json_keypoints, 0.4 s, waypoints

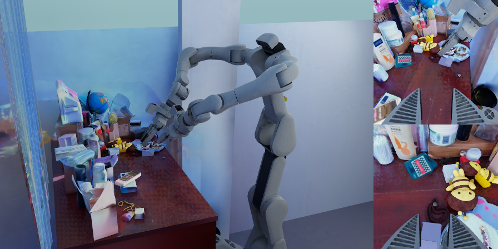R 631 -143 75, 60 -5 -80, -8 -100 0, 49. L 590 130 181, 21 -74 -64, -97 -23 -6, 54. Camera 1048 1688 853, -32 -88 -34, -94 34 0
{"right": {"points": [558.5, -136.9, 170.7, 633.4, -108.6, 74.9, 627.6, -177.6, 75.0]}, "left": {"points": [565.2, 218.8, 258.4, 554.3, 121.9, 179.2, 626.4, 138.7, 183.4]}}

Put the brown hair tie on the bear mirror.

{"right": {"points": [559.8, -135.7, 172.8, 635.1, -107.2, 77.4, 629.4, -176.1, 77.3]}, "left": {"points": [565.1, 218.7, 258.4, 554.1, 121.7, 179.3, 626.6, 138.7, 183.5]}}
